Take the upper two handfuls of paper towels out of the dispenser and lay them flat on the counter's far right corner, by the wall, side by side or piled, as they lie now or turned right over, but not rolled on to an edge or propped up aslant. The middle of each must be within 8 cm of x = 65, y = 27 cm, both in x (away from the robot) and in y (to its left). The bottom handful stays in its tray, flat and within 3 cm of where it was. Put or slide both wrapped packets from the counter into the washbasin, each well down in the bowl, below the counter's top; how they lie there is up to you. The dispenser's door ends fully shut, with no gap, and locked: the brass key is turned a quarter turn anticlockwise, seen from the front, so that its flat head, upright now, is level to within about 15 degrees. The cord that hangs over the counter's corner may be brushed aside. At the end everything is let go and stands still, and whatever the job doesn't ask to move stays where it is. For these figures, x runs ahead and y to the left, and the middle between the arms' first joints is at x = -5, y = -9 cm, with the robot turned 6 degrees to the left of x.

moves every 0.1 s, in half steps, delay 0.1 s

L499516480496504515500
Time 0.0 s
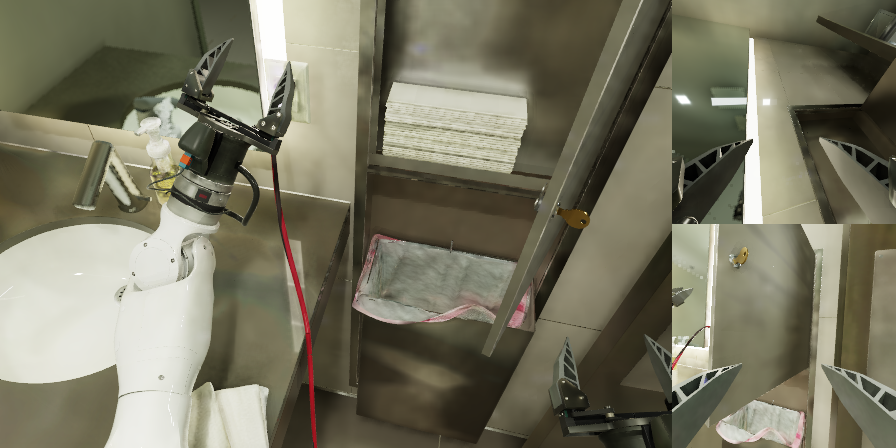C546 R580631325496479598600493502084e578655175 L479582399544425549587521455085e451648283

L498534462492510529500
L491544451491512536500
L489544451491510538500
L489542451491510538500
L491542453489510536500
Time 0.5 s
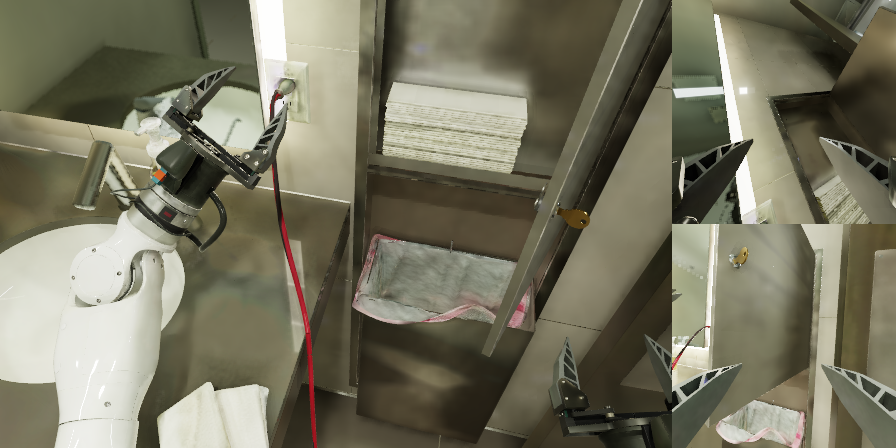C546 R580631325496479598600493502084e578655175 L479590389566443549574539445085e439650275

L491544453489510536500
L493544451491512538500
L491542453491512538500
L491540453491510536500
L491540453491510536495
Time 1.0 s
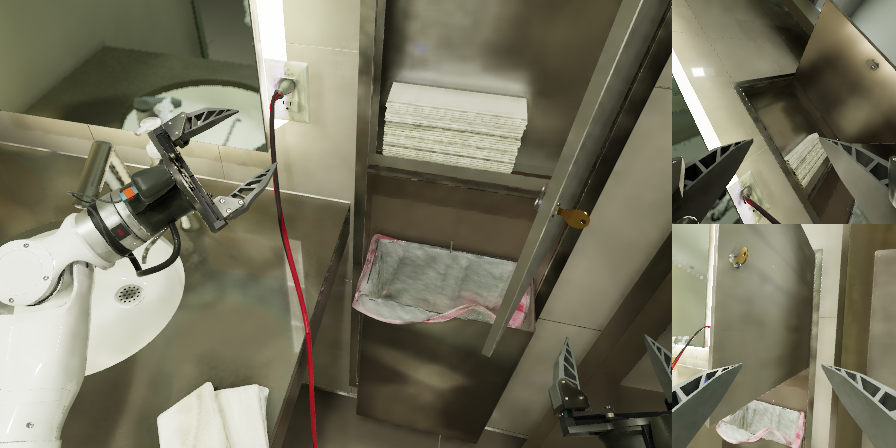C546 R580631325496479598600493502084e578655175 L478601377585472544552554434085e424645268

L493542451491512536495
L491540453491512536500
L491542453489512538500
L493542453489512538500
L493540453491512538500e453442481
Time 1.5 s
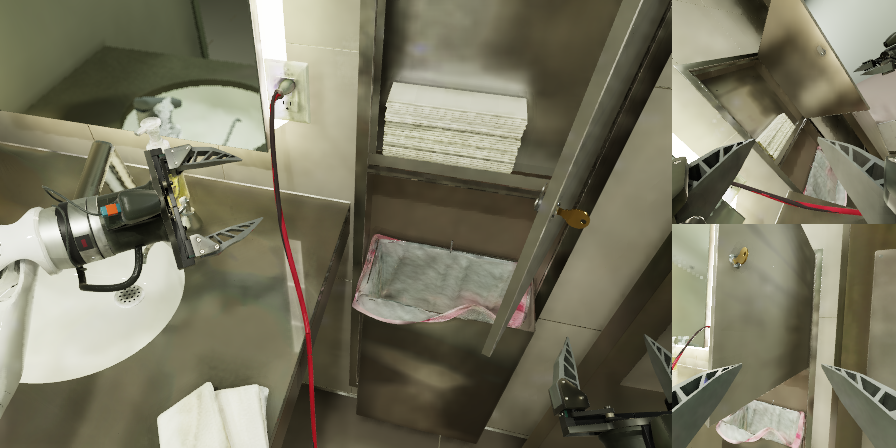C546 R580631325496479598600493502084e578655175 L476612365593504536526561425080e413636264

L493540453491512536500e452436479
L491542451491512538500
L491540451491512538500
L491538453491512538500
L493538453491512538500e474438488
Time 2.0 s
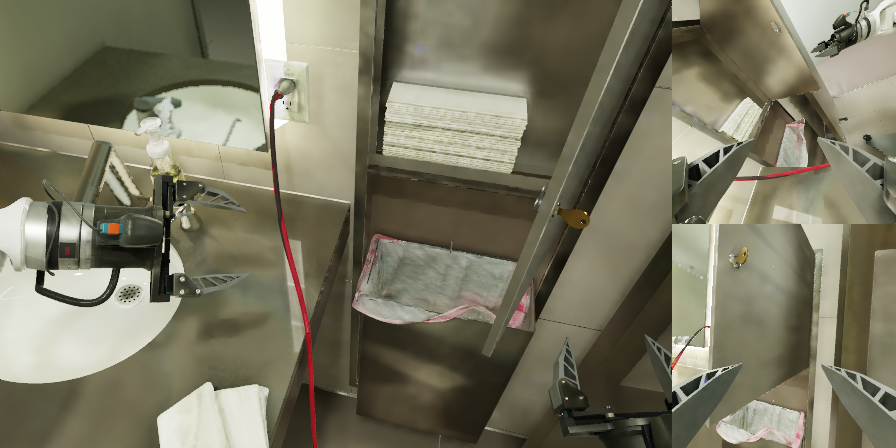C546 R580631325496479598600493502084e578655175 L474624353590537523497557418080e404623260

L493536453493512535500e476436487
L487536453493510537495
L489538453491512538495
L495536452491512536500
L497532454493512533500e490442499
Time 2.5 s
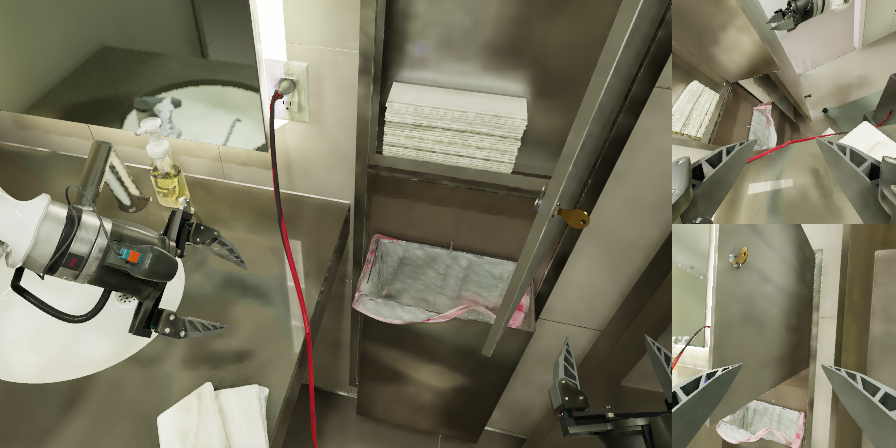C546 R580631325496479598600493502084e578655175 L472635340574566510472545415076e401612260

L489534453493512537500
L488526457493512537500
L490522459495512535500
L487526453494514539500
L489514467498510529500e503444504
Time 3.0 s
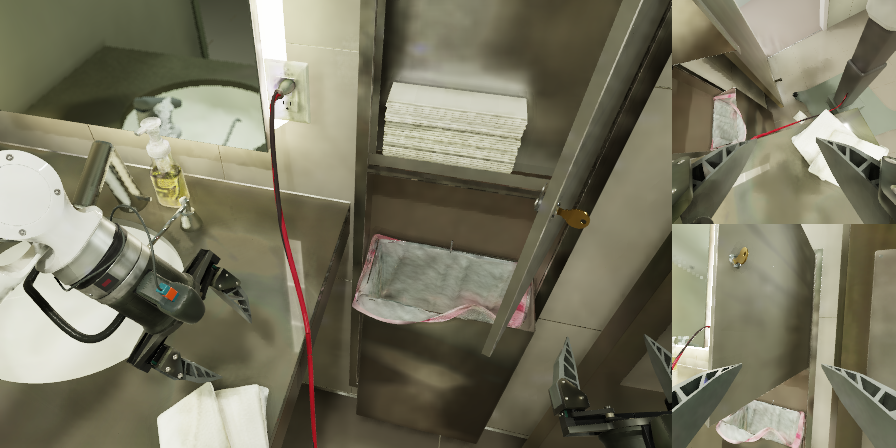C546 R580631325496479598600493502084e578655175 L471645329553585496453526416076e400599261

L487514468498510529500e507444505
L490512473498510529500
L497508480500508524500
L500502488500504512500
L498506486499504510500
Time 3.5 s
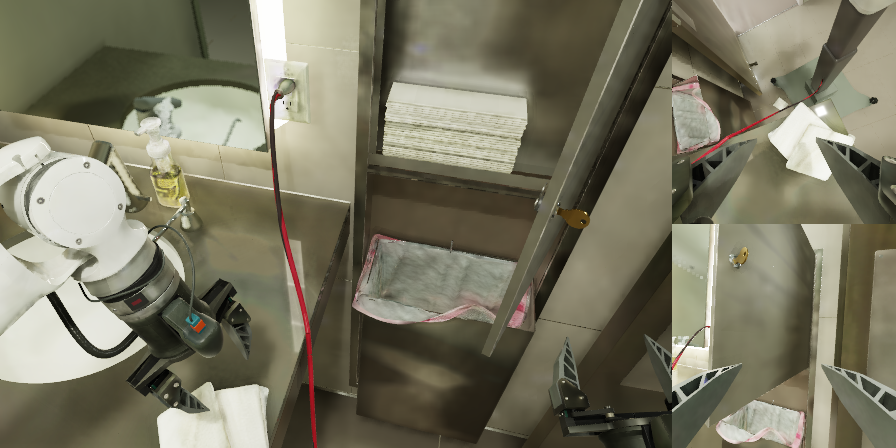C546 R580631325496479598600493502084e578655175 L469651321533594490443511419076e401588262

L496510484498504512500
L498510484498506512500
L498508488498504510500
L498508488497504509500
L496508488497504509500
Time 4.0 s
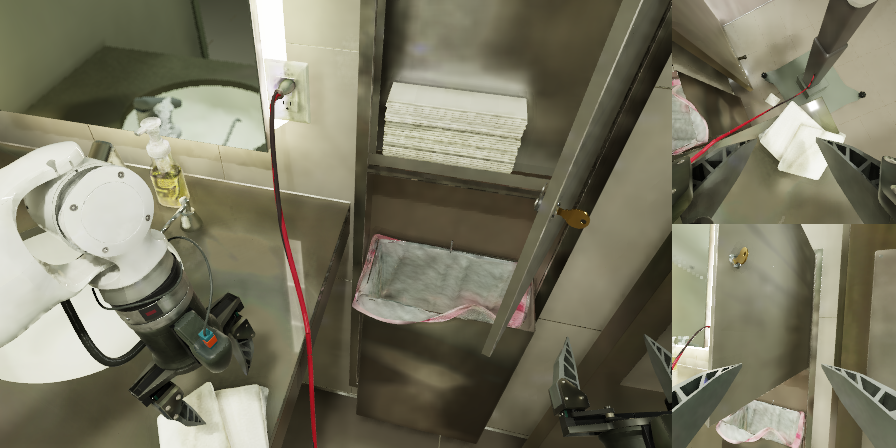C546 R580631325496479598600493502084e578655175 L468653318525596487440504420076e403585264

L496510488498504510500
L499506492499502508500
L499502496
Le504486497
Le504486497
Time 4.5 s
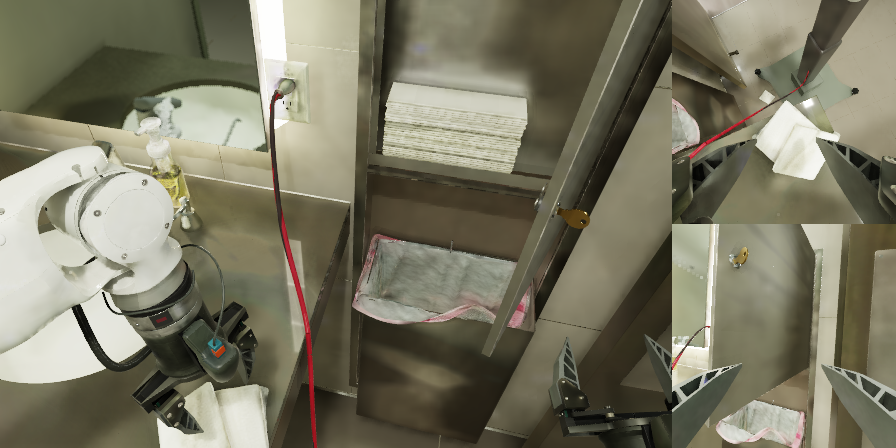C546 R580631325496479598600493502084e578655175 L468655316519597485438500421076e404582265

hold
hold
hold
hold
hold
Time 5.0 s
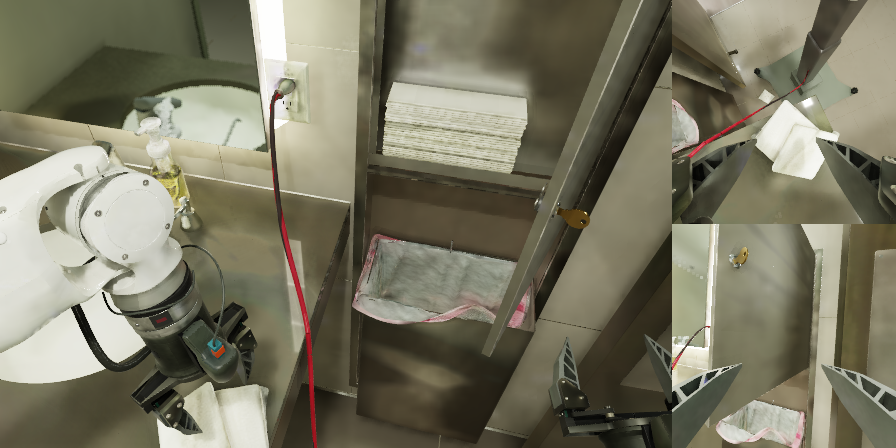C546 R580631325496479598600493502084e578655175 L467655316519597485438500421076e404581265

hold
hold
hold
L513526490
L527550480
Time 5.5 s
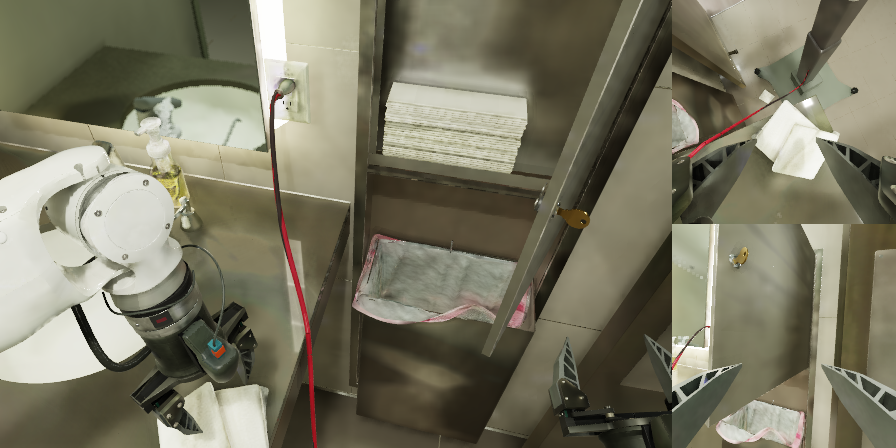C546 R580631325496479598600493502084e578655175 L468655316519597486438501421076e404581265

L528564470
L515540480
L515540480
L525552480e508490511
L522550474e510488511
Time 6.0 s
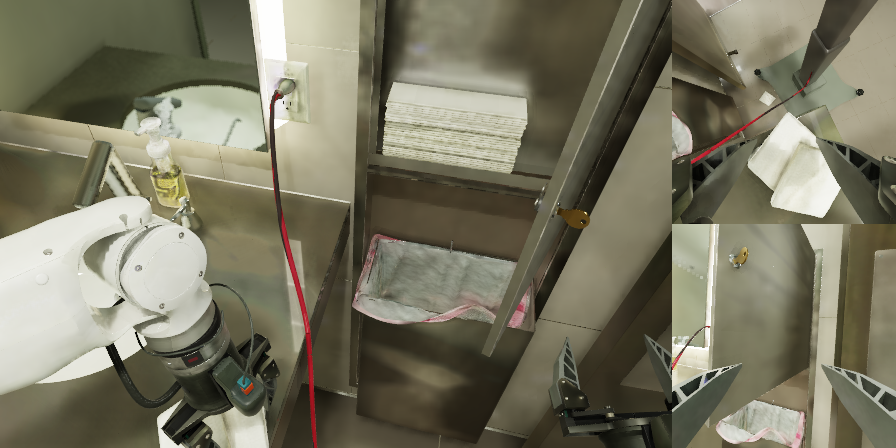C546 R580631325496479598600493502084e578655175 L475667311520597486438501421076e405582266

L513540482
L512542488
L501546492
L493540497
L478524513
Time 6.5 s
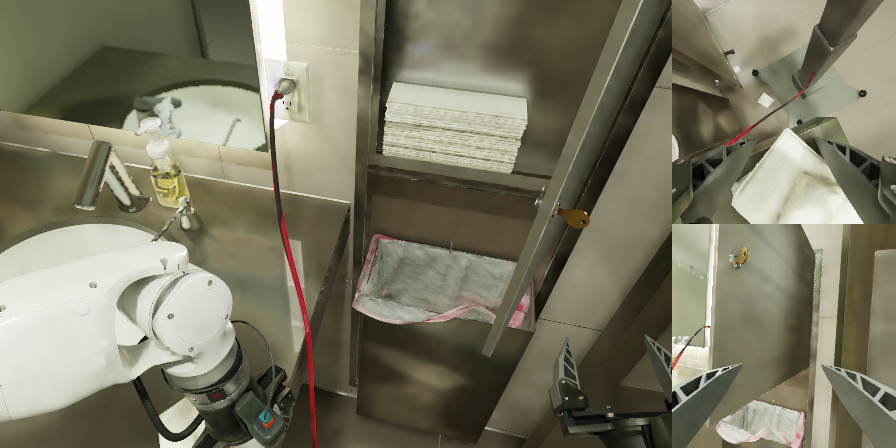C546 R580631325496479598600493502084e578655175 L478678308519597485438501421076e406582269

L463510526
L451504538
L445502540
L440502545
L438502546
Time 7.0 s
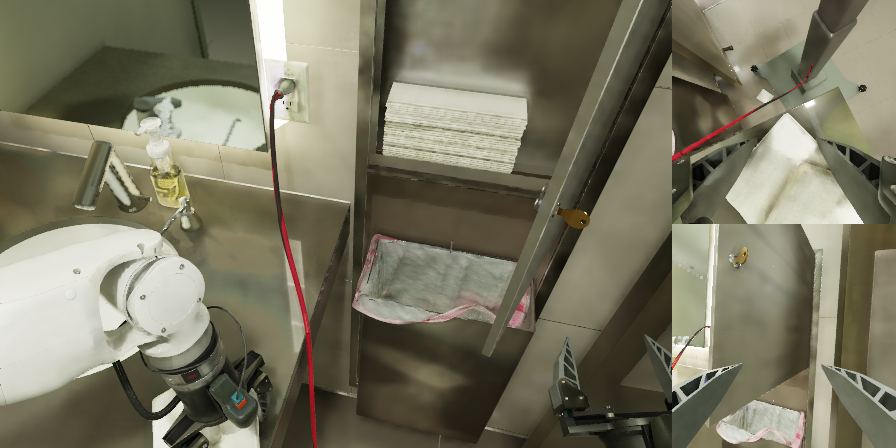C546 R580631325496479598600493502084e578655175 L469679316519597485437501422076e406583269

L451504536
L450504534
L443504539501500504500
L451504536
L450504534
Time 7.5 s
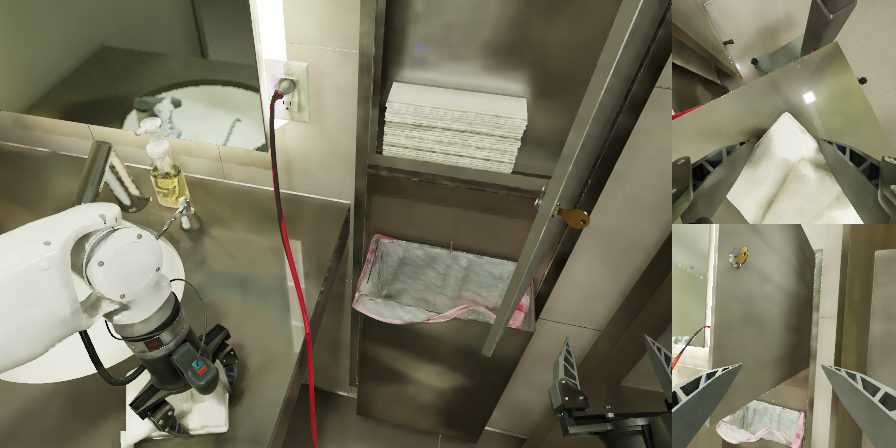C546 R580631325496479598600493502084e578655175 L456679326519597486437501422076e406583269

L441504539
L450504534e512488514
L450504534e515486516
L441502541
L449502536
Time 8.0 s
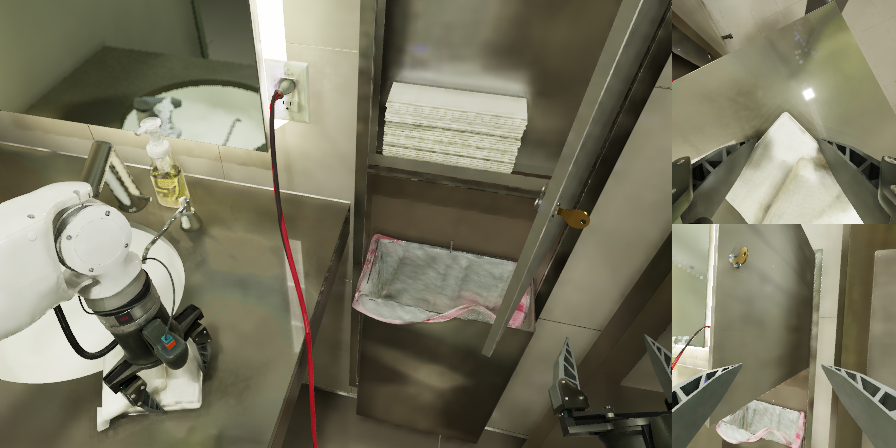C546 R580631325496479598600493502084e578655175 L445680335519597486437501422076e409582273

L450504534501498504500
L445502539
L452502533
L452504533
L445504539e532502536
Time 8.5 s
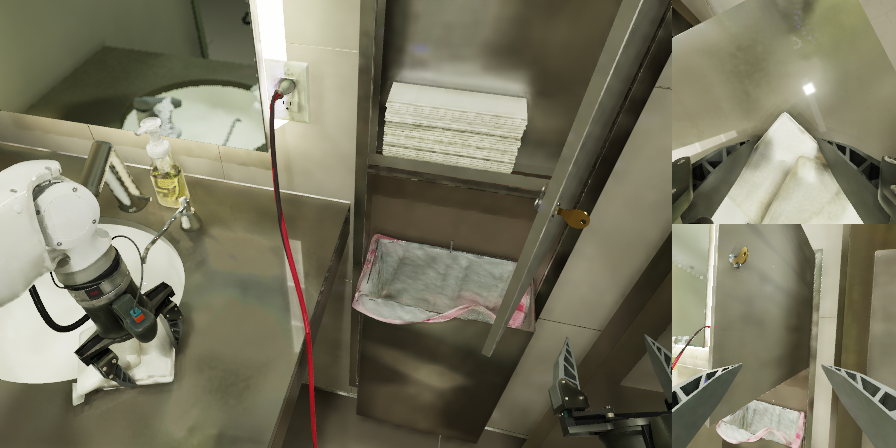C546 R580631325496479598600493502084e578655175 L433679344518597487437501422076e413582278

L450504532e529500532
L446506534501498506500
L443510539
L459510524
L466520519
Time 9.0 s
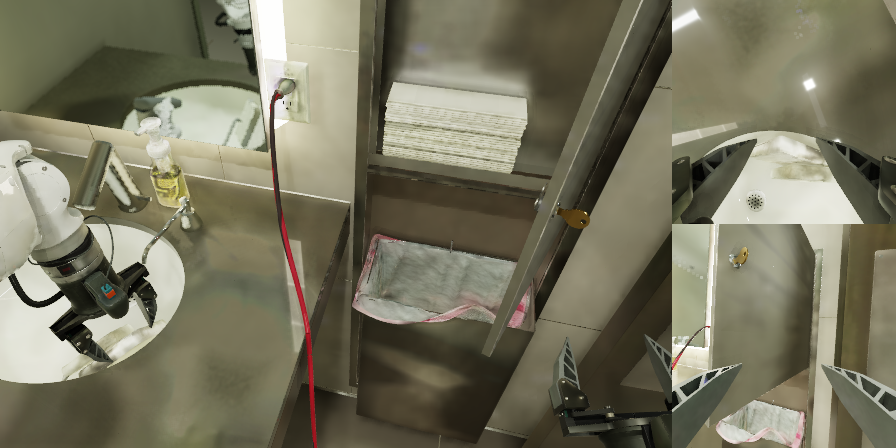C546 R580631325496479598600493502084e578655175 L421680353517598488437501422076e421586287

L463526526
L461528522
L470526515
L488492504
L499460494
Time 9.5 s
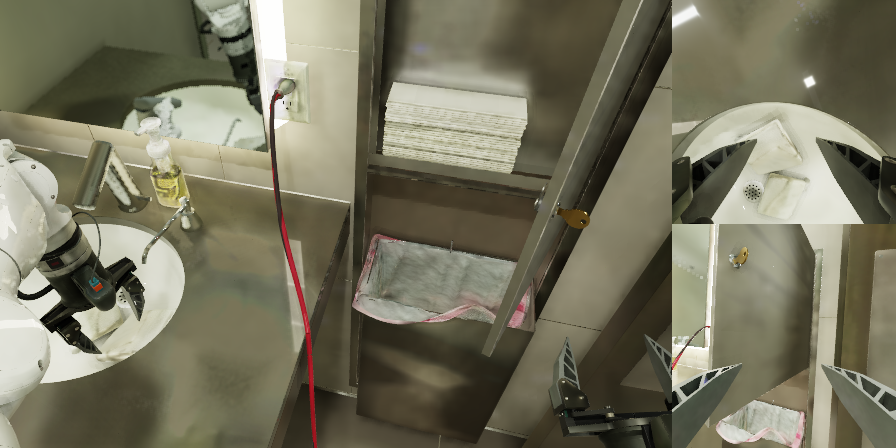C546 R580631325496479598600493502084e578655175 L414683359517598488438501422076e428595293

L511424490507498505488
L514406486514498510488
L524392482522500511483
L530388485528502512489
L521430491519502505494e470442436
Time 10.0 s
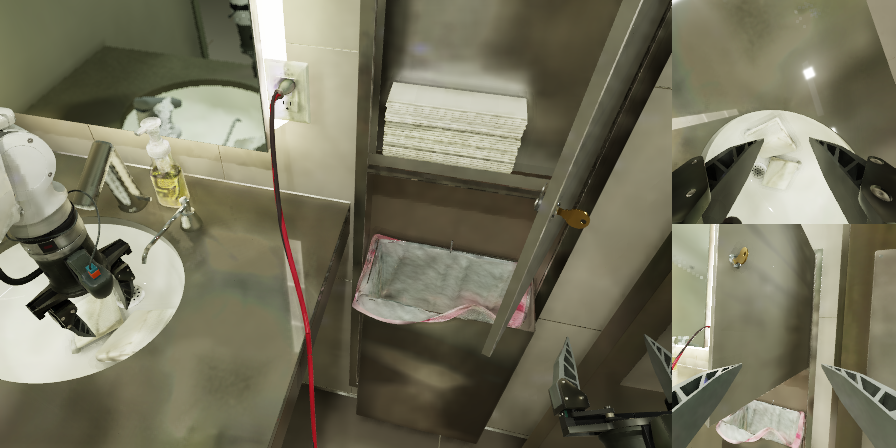C546 R580631325496479598600493502084e578655175 L417665355507600496439501421057e419576282

L512470500508502499500e497474478
L496494499
hold
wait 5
L526488508507498495500
L553476516515496492500
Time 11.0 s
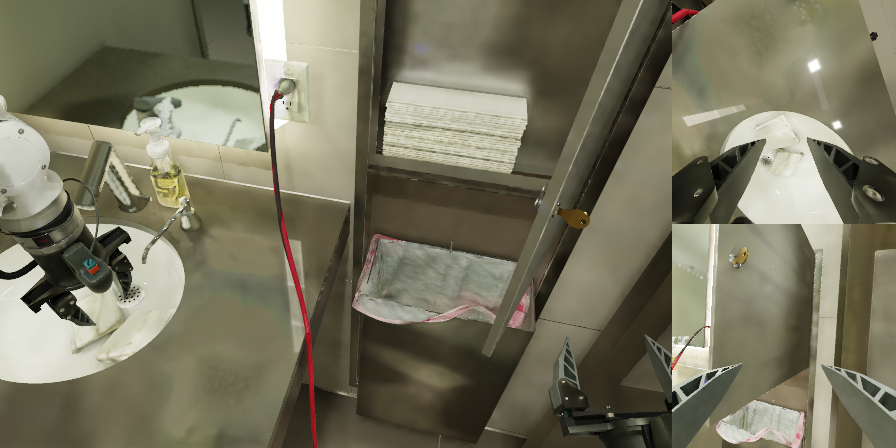C546 R580631325496479598600493502084e578655175 L420659354507600503438506421054e415569274

L564470523519496489500
L566468523521498489500
L564468521521498489500
L566466521521498489500
L566466523519498489500
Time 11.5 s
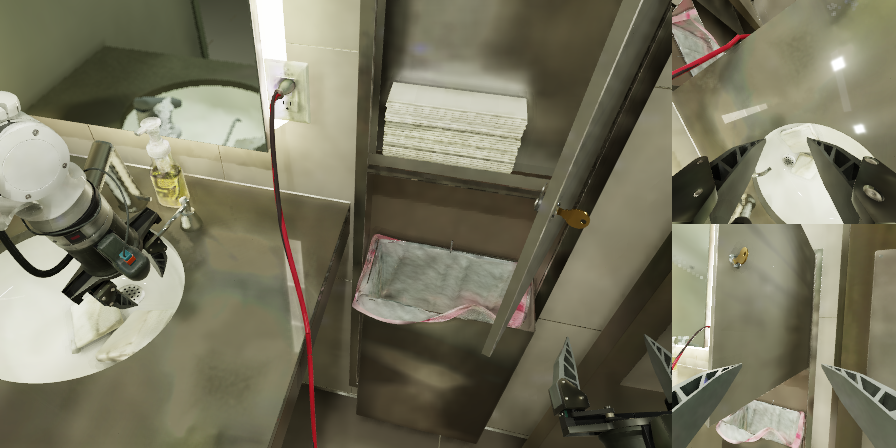C546 R580631325496479598600493502084e578655175 L436652360515597519443524422054e412567268

L568468520519498489500
L566470521519496489500
L566468521521496489500
L564468523521498489500
L566468521519498489500
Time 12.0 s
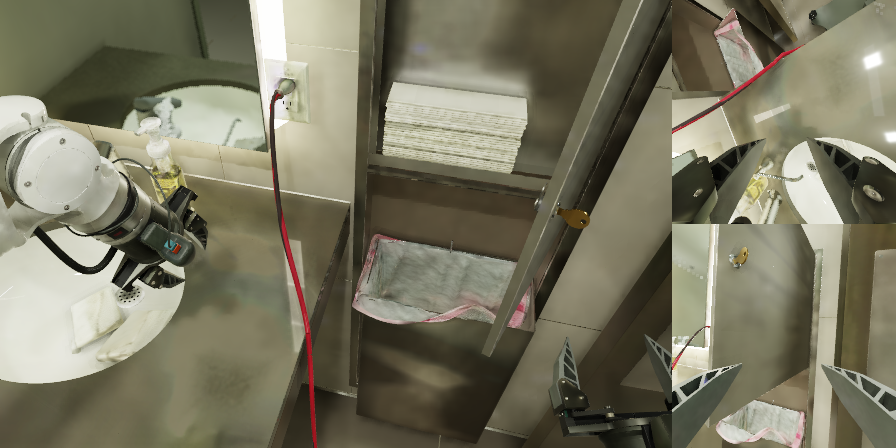C546 R580631325496479598600493502084e578655175 L453644365523591536449542425054e409567264

L564472521519498489500
L566472523519498489500e492514499
L564474523519496489500e495514505
L568480522519498489500
L566484521517498489500
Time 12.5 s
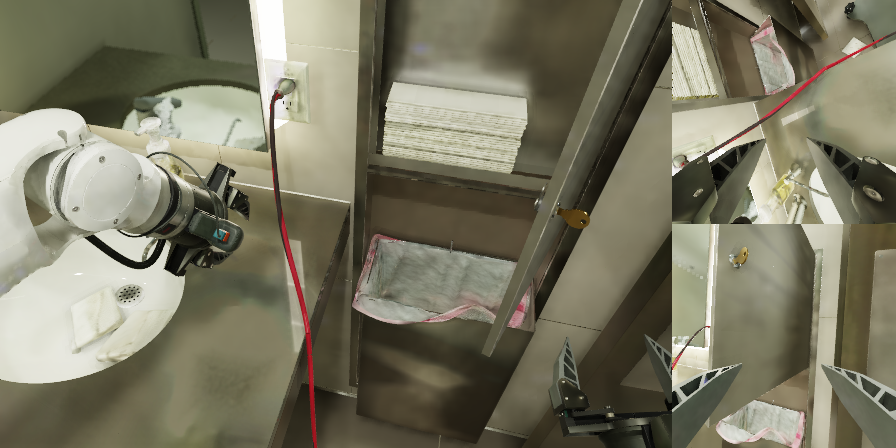C546 R580631325496479598600493502084e578655175 L469636371530580552456559432054e409569263

L566484523517498489500
L568486524517498491500
L568488524517498491500
L568488524515498492500
L567492526515498492500
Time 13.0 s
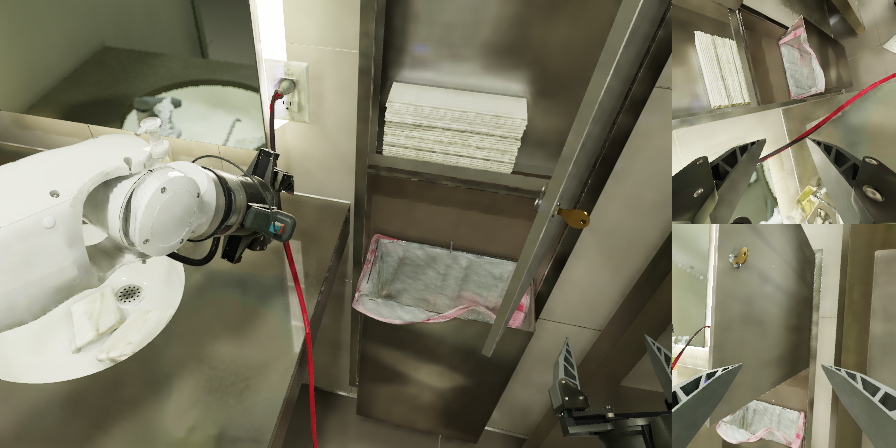C546 R580631325496479598600493502084e578655175 L486631379535568565464573442054e412568268

L569494528515498492500e522508537
L569498526515498490500e522512539
L569500526515498490500
L567504526515498492500
L569502530515498492500
